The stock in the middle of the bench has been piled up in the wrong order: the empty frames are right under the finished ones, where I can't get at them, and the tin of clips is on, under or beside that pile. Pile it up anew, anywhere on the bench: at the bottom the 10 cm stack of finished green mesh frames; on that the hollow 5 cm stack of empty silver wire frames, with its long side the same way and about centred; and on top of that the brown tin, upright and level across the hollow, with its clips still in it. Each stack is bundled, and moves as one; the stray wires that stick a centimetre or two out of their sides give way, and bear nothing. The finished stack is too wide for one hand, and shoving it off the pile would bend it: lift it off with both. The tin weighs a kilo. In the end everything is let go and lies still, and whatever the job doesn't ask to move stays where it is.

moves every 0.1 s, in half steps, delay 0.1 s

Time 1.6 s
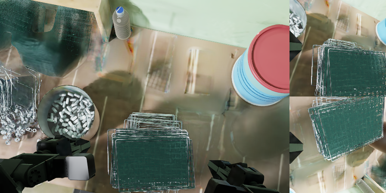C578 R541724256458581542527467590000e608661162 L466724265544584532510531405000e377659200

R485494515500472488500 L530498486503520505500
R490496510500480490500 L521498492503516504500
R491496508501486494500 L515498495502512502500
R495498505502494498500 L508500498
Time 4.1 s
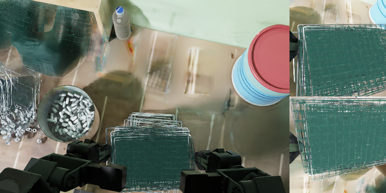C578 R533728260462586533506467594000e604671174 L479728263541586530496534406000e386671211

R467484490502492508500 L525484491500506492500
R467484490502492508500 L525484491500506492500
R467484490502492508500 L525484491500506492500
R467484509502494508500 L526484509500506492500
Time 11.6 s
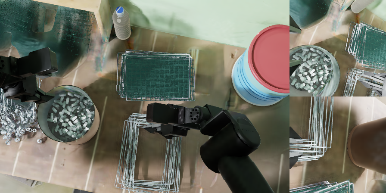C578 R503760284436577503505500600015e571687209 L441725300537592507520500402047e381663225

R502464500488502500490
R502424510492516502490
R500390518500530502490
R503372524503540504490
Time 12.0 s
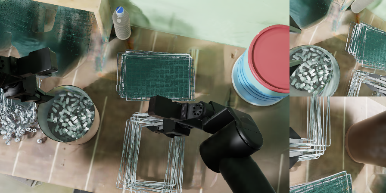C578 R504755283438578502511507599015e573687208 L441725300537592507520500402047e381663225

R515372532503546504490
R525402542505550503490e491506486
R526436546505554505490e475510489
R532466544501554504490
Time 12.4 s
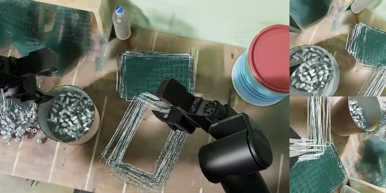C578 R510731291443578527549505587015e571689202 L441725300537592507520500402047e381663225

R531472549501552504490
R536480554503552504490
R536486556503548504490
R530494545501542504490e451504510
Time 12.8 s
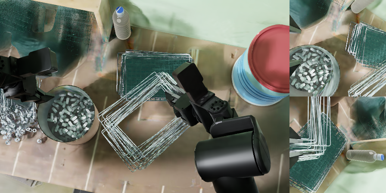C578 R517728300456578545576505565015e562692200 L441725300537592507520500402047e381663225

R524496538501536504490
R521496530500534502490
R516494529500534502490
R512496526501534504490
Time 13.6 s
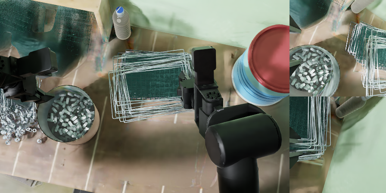C578 R528730312486578561599505516015e552692204 L441725300537592507520500402047e381663225

R517490531505530503490
R511492524503522504490
R508490521502516502490
R501488516504508501490
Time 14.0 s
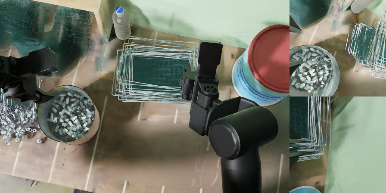C578 R532730316501578563600504493014e553691206 L441725300537592507520500402047e381663225

R495486513
R494488509
R496490509
R496490509
R496488509
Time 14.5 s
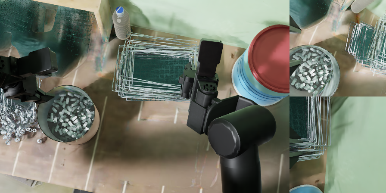C578 R532730317502578563599504491014e553691207 L441725300537592507520500402047e381663225

R497490507
R497494505
R498494502
R498496502
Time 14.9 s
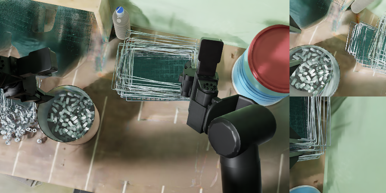C578 R532729318502577564599505491014e553691207 L441725300537592507520500402047e381663225

hold
hold
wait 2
R500508500 L507516505
R500514502 L514530507
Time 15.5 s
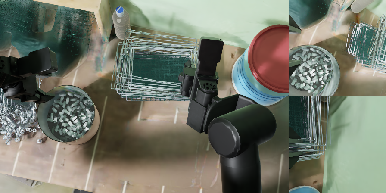C578 R532728318502576564599505491014e553691207 L441726301537593507520500402047e381664225

R504526499498504500490 L522548506
R506532499e529498500 L526558507
R502530498e537496502 L527562505
R508526498499502496490 L527558505
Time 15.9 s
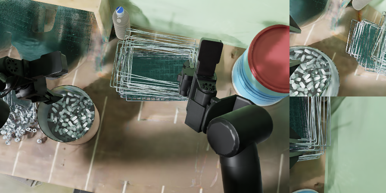C578 R531731319501576565599508489014e555691207 L444734302537593507520500402047e385668227

R504518499 L521544504
R501518496e527496505 L517532503
R501516494e527496505 L509514504
R508508498 L506504501
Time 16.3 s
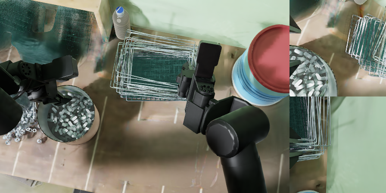C578 R531735319502576565599508488015e559690207 L448744302537593507520500402047e389672228

R507508496
R507508496
R505508497
R505508497
R505508497
R505508497
R505508495
R503506495498500498534 L500500500502498502460
R503506495498500498534 L500500500502498502460
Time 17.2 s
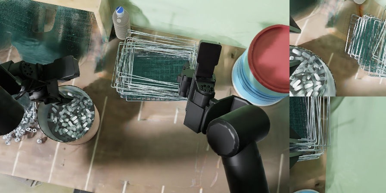C578 R532735319503576565599507488017e561690208 L449744303537593508520500402041e390673228

R501506496498500498527 L502502498500500500465
R500502498500500498509 L498500500500500500485
L496500501500500500490
L496502501500500500490
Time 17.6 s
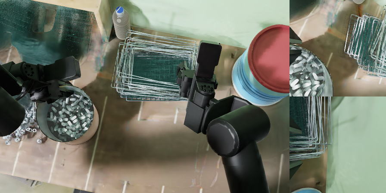C578 R532735319504576564599505488047e561690208 L450744302537592508520500402011e390673228

L496500503500498502490
L496500501
L496502501
hold
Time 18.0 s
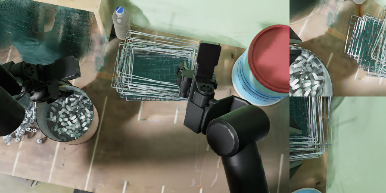C578 R532735319504576564599505488047e561690208 L449744302537593508521500402011e390673228

R500484500502498500500
R502466500506498499500
R520442488513496495500 L506486499
R535428472517494494500e568496463 L514470497500502500490
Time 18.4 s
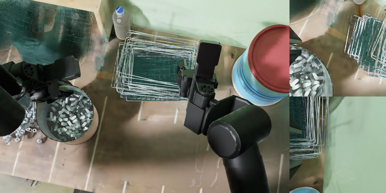C578 R533730318503574567599505490047e563690206 L449744302537593508521500402010e390673228

R556438456517494492500e587492445 L534436495
R569454447517494492500 L546410497502506498491
R560474447511496496500 L565384497503510495490
R553484452509498496500 L566376494504508497491
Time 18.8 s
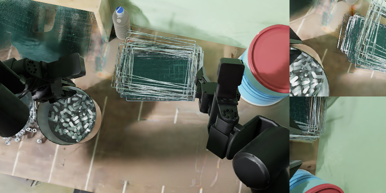C578 R544719310504566575600501494047e577688196 L454732300536593506520499402010e389671231

R536492466506498499500 L573374497505510497491
R528498476504498497500 L576374501505510497491
R514496489 L583384517504510497491
R505498497 L592394532504510497491
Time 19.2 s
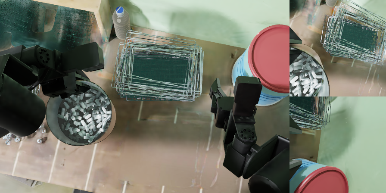C578 R551717303504563578600499496047e584686187 L467710299536593504515498401010e393667245

L601418555505510497491
L604438570506510499491
L601466583504508499491
L598482590502508498491
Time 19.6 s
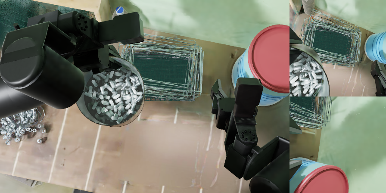C578 R551717303504563578600499496047e585686186 L484698308537593503510499401010e406662263

L587496584500506498491
L579498577502506498491
L564498564
L554496552500504498491
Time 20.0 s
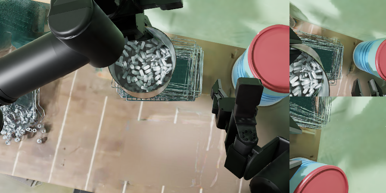C578 R551717303504562578600499496047e585686186 L503699327537593502505500400010e426658273

L542494536
L532490526
L521486512
L513484503
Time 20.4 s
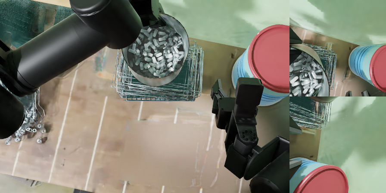C578 R551717303504562578600499496047e585686186 L509701334537593501505499400010e435656276

L510484500
L510486498
L510484498
L508488498
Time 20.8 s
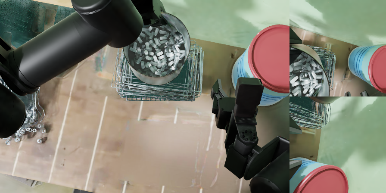C578 R551717303504562578600499496047e585686186 L510700334537593501504500400010e436656276

L504492501
L502496500
hold
hold
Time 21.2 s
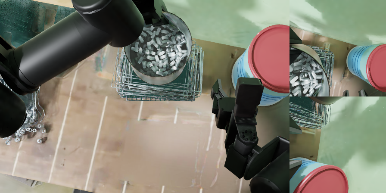C578 R551717303504562578600499496047e585686186 L511699334538593501504500400010e436656276

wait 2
L502518500
L506536499
L505544495
L503540495
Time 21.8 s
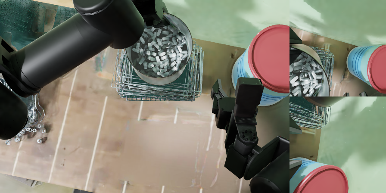C578 R551717303504562578600499496047e585686186 L511702335538592502504500400010e436657275

L501526496
L498518492
L498516492
L498516492
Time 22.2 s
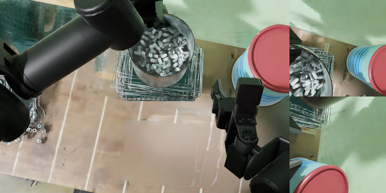C578 R551717303504562578600499496047e585686186 L512704335539592502504501400009e437659275

L499516494
L499516494
L499514494
L498514492
L498514492500500502536
L499514494498500502536
L497510496498502502527
L498500500500500502509
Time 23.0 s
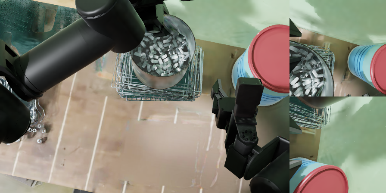C578 R551717303504562578600499496047e585686186 L512706334538592501503500400039e437659274

hold
hold
hold
hold
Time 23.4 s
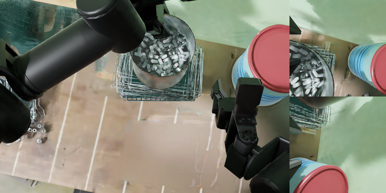C578 R551717303504562578600499496047e585686186 L512706334538593501504500400044e437659274

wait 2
L498484500500500498500
L498466500501502496500
L489432498500502490500
L478412492500504488500
L442420486503504485500
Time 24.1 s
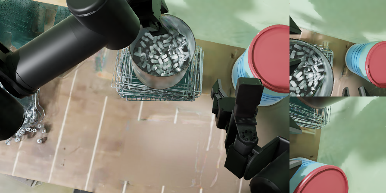C578 R551717303504562578600499496047e585686186 L511700333540592500502499400043e434657275

L413440473501504484500
L397478468499502486500
L401500467500504488500
L416512468498502490500
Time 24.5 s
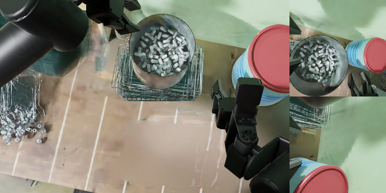C578 R551717303504562578600499496047e585686186 L492687328551586499499500400044e415658269

L427510474500500492500
L451506482501502494500
L465506487
L484502493
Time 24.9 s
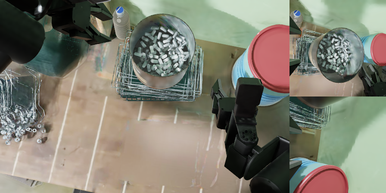C578 R551717303504562578600499496047e585686186 L480689324554584499497500400044e402660261

L495500497
hold
hold
hold
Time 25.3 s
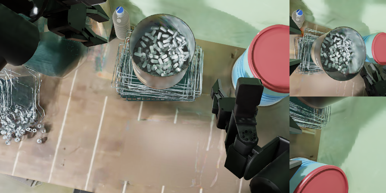C578 R551717303504562578600499496047e585686186 L478689323555584499497500400044e401660260

hold
hold
hold
hold
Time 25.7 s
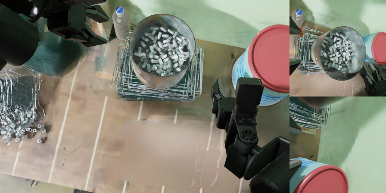C578 R551717303504562578600499496047e585686186 L478689323555584498497500400044e401660259

hold
hold
hold
hold
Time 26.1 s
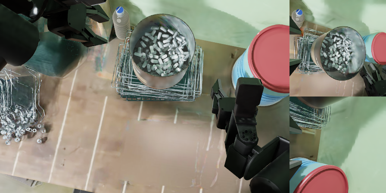C578 R551717303504562578600499496047e585686186 L478689323555584498497500400044e401660259

hold
hold
hold
hold
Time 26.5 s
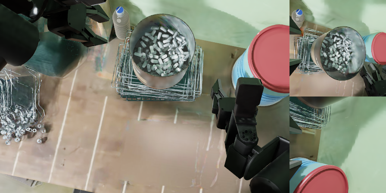C578 R551717303504562578600499496047e585686186 L478689323555584498497500400044e401660259

done
